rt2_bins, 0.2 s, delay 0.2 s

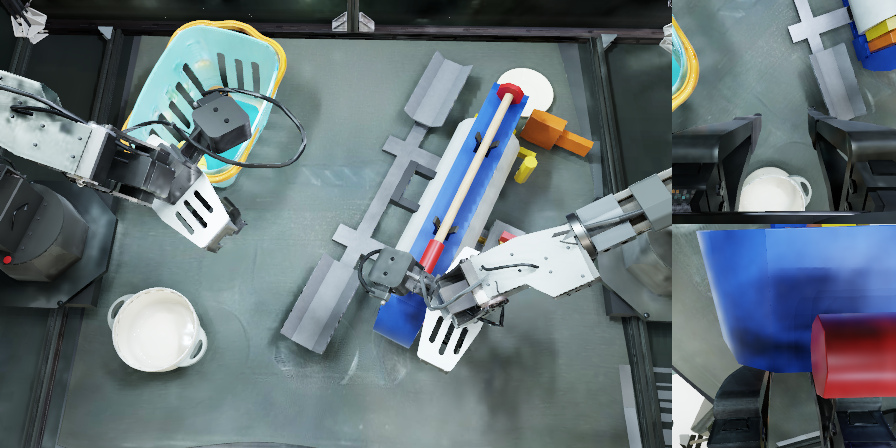R -127 -128 82, 0 0 -100, 90 -44 0, 21. L -21 156 206, 13 -37 -92, -73 -66 17, 35. Camera -280 9 855, 36 2 -93, 2 -100 -1

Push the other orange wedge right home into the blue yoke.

0 126 121 147 128 128 128 179 128 128 128 128 128 128 127
